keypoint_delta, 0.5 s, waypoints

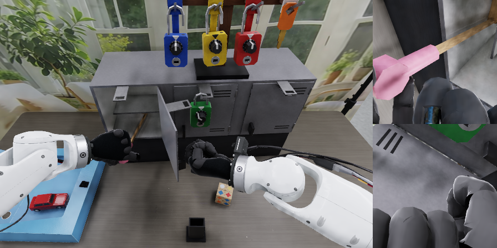R 26 458 397, -16 21 97, 99 0 16, 0, tips -18 -150 191, -13 -144 183, -16 -120 109, -5 -119 103, 9 -115 89. L -192 530 411, -19 92 36, 86 -2 51, 29, tips -34 153 179, -20 180 176, -9 140 101, 4 137 77, 16 137 66. Camera 697, 0 69 73, 100 0 0

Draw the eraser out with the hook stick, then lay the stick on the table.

R500500500501500500501500500t500500500r500500500l500500500 L510496561477501484527500513t500500500i500500500l500500500
